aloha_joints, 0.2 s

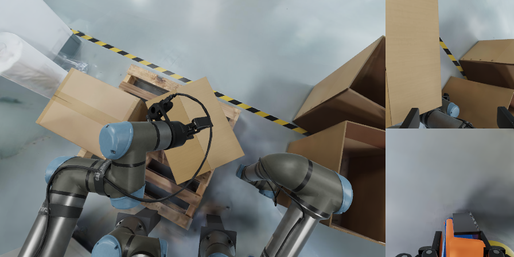R joints -111 -164 -113 6 92 49, 387 -481 45, 0 1 -100, -94 -35 0, 42. L joints -90 -78 -118 -54 56 -36, 463 -81 727, 33 -55 -77, 39 -66 64, 88. Camera 335 -105 1322, 21 9 -97, 13 -99 -6
[-1.566, -1.358, -2.052, -0.939, 0.980, -0.632, 1.00, -1.932, -2.859, -1.964, 0.105, 1.601, 0.848, 0.47]

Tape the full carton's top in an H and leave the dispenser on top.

[-1.566, -1.358, -2.052, -0.939, 0.980, -0.632, 1.00, -1.932, -2.746, -2.034, 0.063, 1.601, 0.848, 0.01]
